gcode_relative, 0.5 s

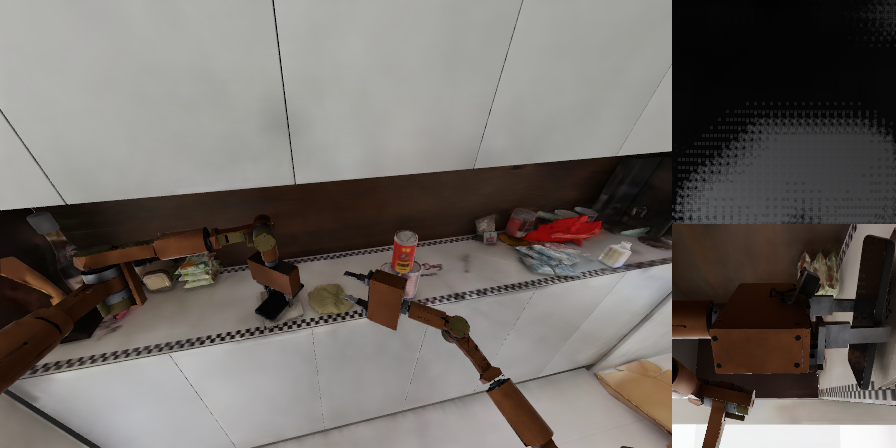R 577 -23 128, 46 89 1, 1 0 -100, 84. L 619 196 38, 1 0 -100, -48 -88 0, 76. Base. Camera 114 3 618, 86 1 -52, 0 -100 -2

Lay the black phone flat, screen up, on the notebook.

T1 G91 G1 X0.0 Y0.0 Z0.0 A0.0 B0.0 C0.0 S84.0
T2 G91 G1 X-0.9 Y-0.4 Z-14.1 A-0.2 B0.4 C0.1 S70.1
